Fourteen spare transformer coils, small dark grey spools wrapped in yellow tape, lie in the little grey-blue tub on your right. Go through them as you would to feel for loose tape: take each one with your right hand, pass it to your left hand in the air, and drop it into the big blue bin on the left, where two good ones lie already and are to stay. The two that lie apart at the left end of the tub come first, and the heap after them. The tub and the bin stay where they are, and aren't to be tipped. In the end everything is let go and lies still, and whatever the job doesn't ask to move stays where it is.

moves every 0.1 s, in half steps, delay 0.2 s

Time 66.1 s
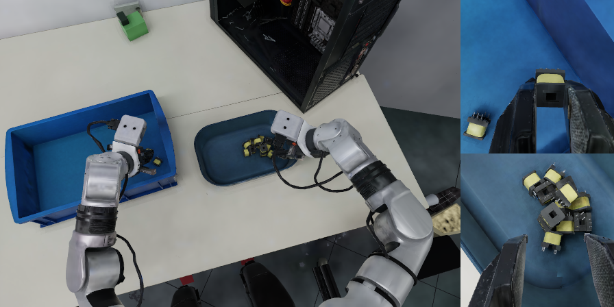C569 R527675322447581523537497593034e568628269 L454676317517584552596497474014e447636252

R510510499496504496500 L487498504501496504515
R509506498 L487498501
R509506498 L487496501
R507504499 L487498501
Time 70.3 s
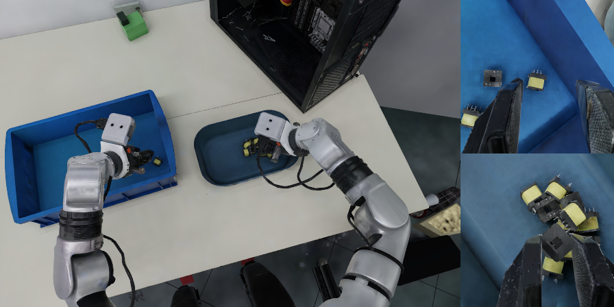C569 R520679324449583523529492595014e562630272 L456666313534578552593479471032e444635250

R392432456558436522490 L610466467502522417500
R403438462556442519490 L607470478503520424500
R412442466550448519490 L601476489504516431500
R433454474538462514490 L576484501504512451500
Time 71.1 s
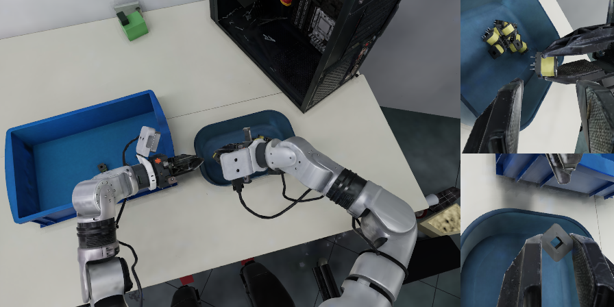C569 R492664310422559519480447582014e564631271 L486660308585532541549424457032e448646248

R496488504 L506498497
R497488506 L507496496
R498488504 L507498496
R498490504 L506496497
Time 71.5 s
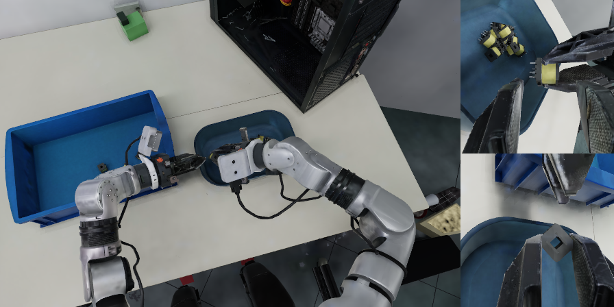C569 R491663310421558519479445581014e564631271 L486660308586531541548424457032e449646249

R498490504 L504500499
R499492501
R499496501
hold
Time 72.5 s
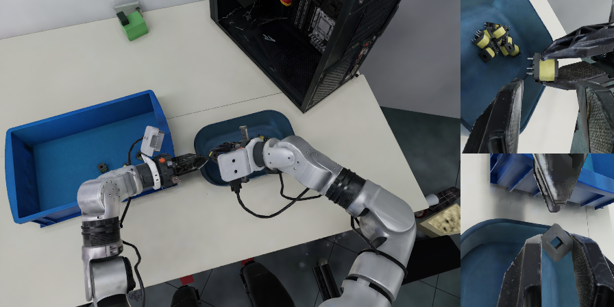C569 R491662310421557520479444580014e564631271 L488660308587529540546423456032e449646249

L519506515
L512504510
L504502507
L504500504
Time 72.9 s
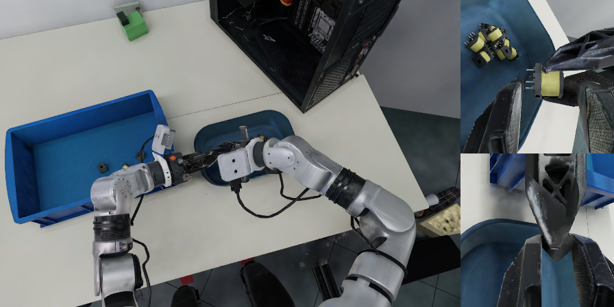C569 R491662310421557520479444580014e564631271 L493662310587528540545422457032e452647250

L503500503501500504467
L503500503501500504467
L501500501500500503481
L501500501501500501485
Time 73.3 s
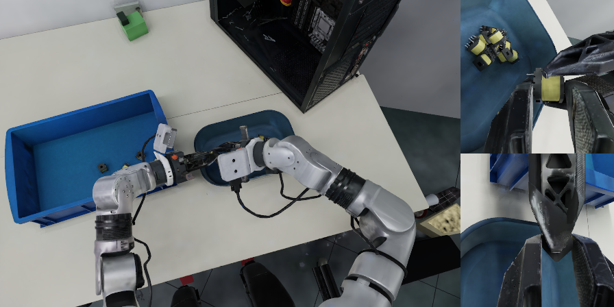C569 R491662311421558520479444580014e564631271 L493662310587529541546423457017e453647251

L501500501501500501485
L501500501501500501485
R500500500500500500515
R501500499500500500515
R509494498497502500512 L490496495
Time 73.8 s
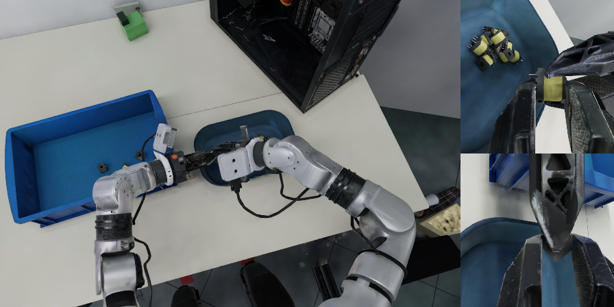C569 R491662311421558520479443580015e564631271 L493662311586529541547423457015e453647251

R517492498497506500500 L478492493500498503490
R541490503487524501500 L444480495498490510490
R556490505477538502500 L417472498496482517490
R563504513466558501500 L383460518496466531490
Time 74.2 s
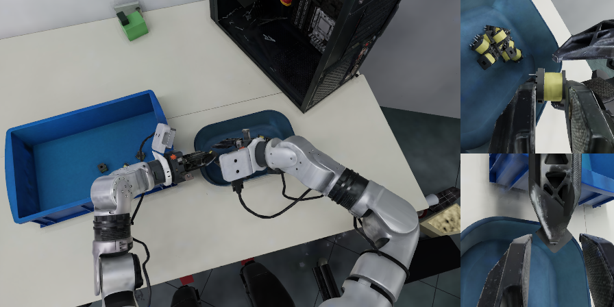C569 R493661310421557522481444580028e565630270 L491662310585532542549424457015e452646250

R559514517459570502500 L367450535495456542490
R558530522455578501507 L356464550493442555490
R560538527453578499507 L355492555490432563490
R561544528453580499500 L379546546489428565490
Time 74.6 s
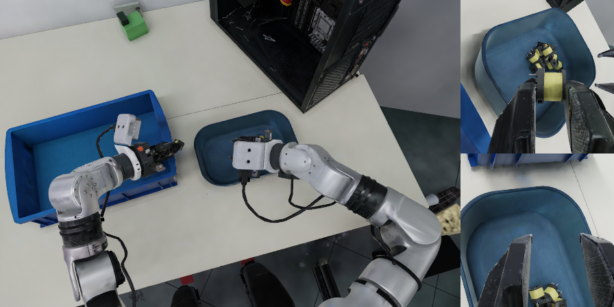C569 R502660314430561537512458590029e570627267 L472654314566549557572438470015e446640250

R560542529453580499500 L401586537490430566490
R560544529453580499500 L434600523495446551490e531570493
R560544529456580499500 L443596512498458540490e519564482
R553546522459574500500 L470570506500478521490
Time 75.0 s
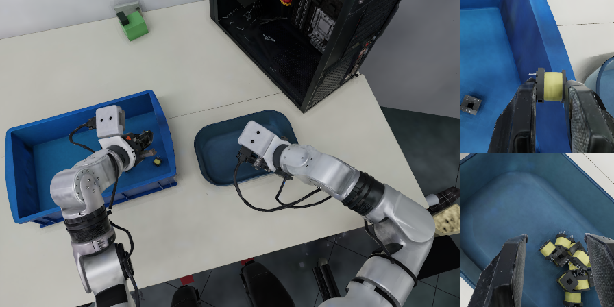C569 R511666319451572549554481582034e568628269 L455664322518570569595469506015e450640252

R545546516462566500500 L491546505504490513490
R531540510472548502500e470530511 L490520504502494509518
R521534505479534500500e476530506 L493512501501498504518
R514520501489518500500 L493502501501498504514
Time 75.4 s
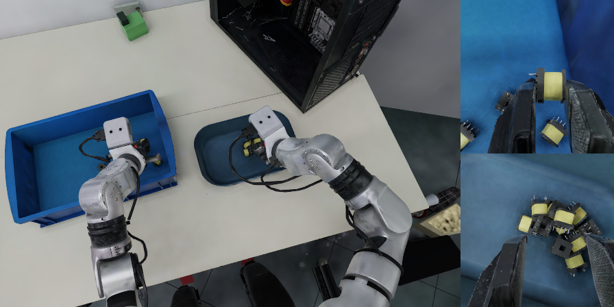C569 R519674324472583548584497555034e562632272 L450676323500571570596481519017e453648250

R513508499494508497500 L494502500
R507506496 L492502500
R503506494 L494502500
R503506494 L494504500
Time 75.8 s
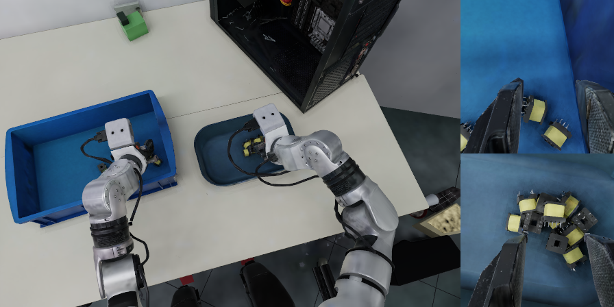C569 R521676325477585547589500545034e559635273 L450677323498571571596483520032e453649250

R500506494 L496504498
R500504494 L497502497
R502504496
R502504496
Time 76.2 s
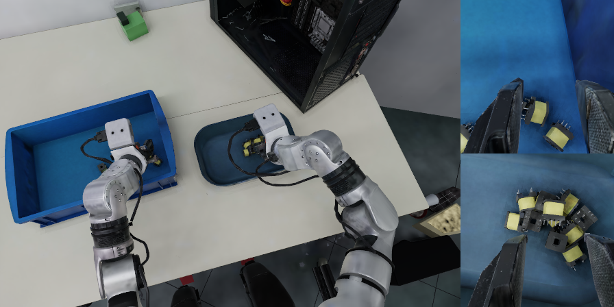C569 R521677325477586546589500545034e559635273 L450677323498571571597483520032e453649250

hold
hold
hold
hold
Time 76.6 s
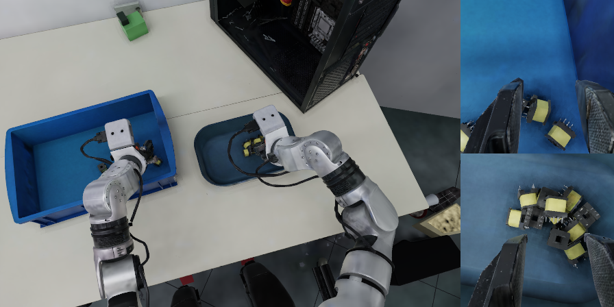C569 R521677324477586545589500545034e559635273 L450677323497571570597484520032e453649249

R500508508
R498516518
R496528528
R493536531
R492536529
R493530528
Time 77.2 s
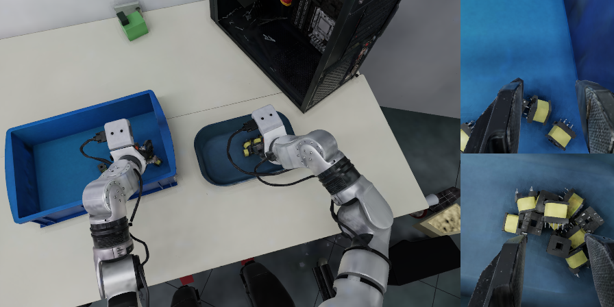C569 R520681326477587544589501545034e557636274 L449677323497571571597484520032e453649249

R495518524
R496512520
R497504514
R497500511
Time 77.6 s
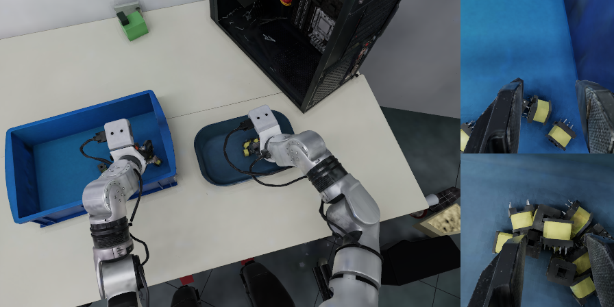C569 R519687329477587544589501545034e553637275 L449677323497571570597484520032e453649249

R497496508
R497496506
R496496504
R496494504
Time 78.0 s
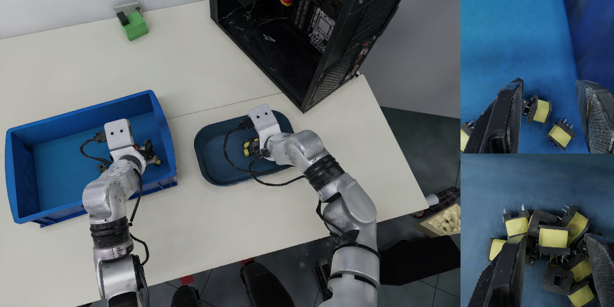C569 R519688330478587544590501544034e552637275 L449677323497571570597484520032e453649249

R496496504
R497498503
R500498503503500500466
R500500500500502500466
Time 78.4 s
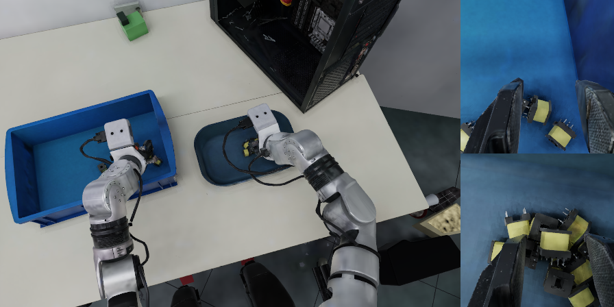C569 R518687331477586545589500545034e552637275 L449677323497571570597484520032e453649249

R500500500500502500480
R503502500500502500485
R500502500499500501485
R500502500500500500485
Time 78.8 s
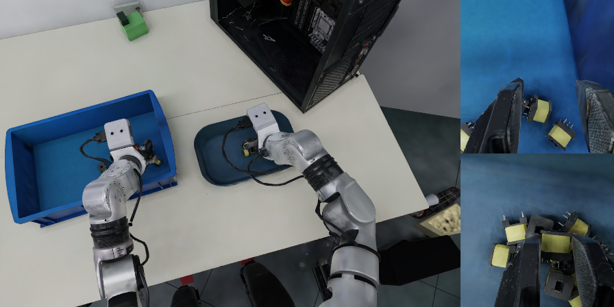C569 R518687331478586546589499545016e551637275 L449677323497571570597484520032e453649249

R502484496503494500490 L500480497500506494500
R498466491507486499490 L502460493502510490500
R485448478517464501490 L518430484504524475500
R472440469524448500490 L534410477506538462500
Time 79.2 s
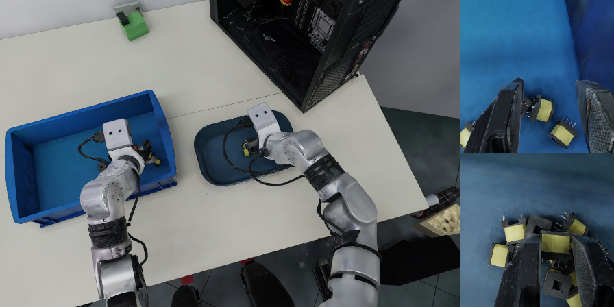C569 R519685331477585547589499546016e553636275 L448676322498571570597483520032e452648249

R456438461537428499490 L548424470505546452500
R440446455544416498490 L567448466504552445500
R429456449547408498490 L594476457504556442500
R424458450547406498490 L604480454505556444500
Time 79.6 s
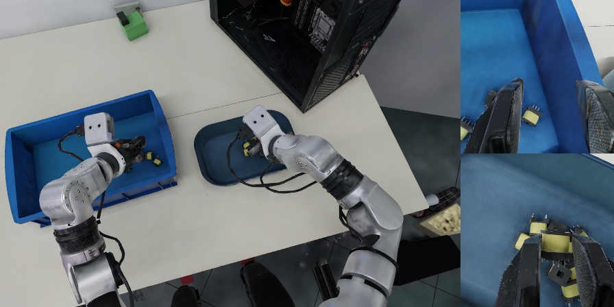C569 R514675326461578550570489571016e561633272 L452662319527566570593463499032e445641249

R430462453548406496490 L614482453507552445500
R433464453550406498490 L615484454507548448500
R438468456547414498490 L608490466508540455500
R446470462541424498490 L603492479507536461500
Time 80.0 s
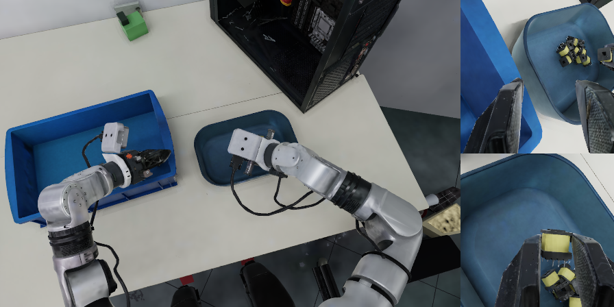C569 R501668318435565540523466591015e566631270 L469660310566550556572436472032e443642246

R460480474530446497490 L574494495507524472500e517506509
R468482483523460498490 L551500502504516480500
R485490492513480499490 L527496505502508487500
R496494498506492500490 L511492506502502493500
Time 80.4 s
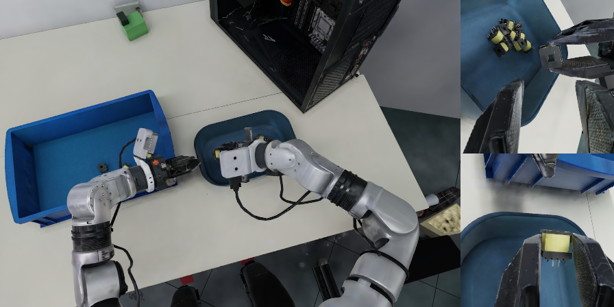C569 R492663311422558523485447583015e565631270 L485660307584533542551425458032e446646247

L506492503
L507490502
R503498503 L507490502500500494500
R503498503 L507490502502500493500
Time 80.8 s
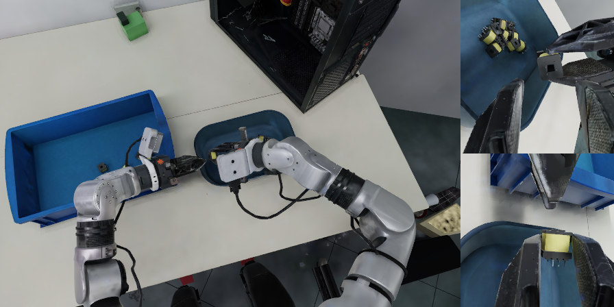C569 R491662310420557520480444580015e564631271 L486661307586532541549424457032e446645248

R503498503 L501492501
R503498503 L501496501
L500498500
hold
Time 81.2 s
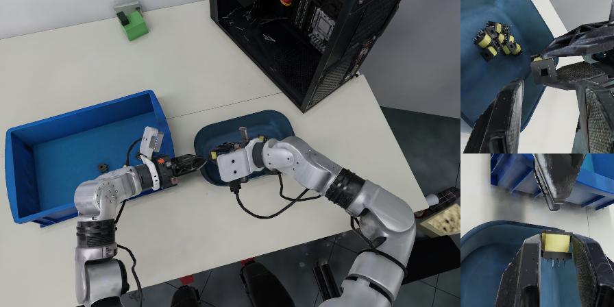C569 R491662310420557520480444580015e564631271 L487660307586530541547424456032e447645248

hold
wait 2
L508506506
L518512514
L526514517
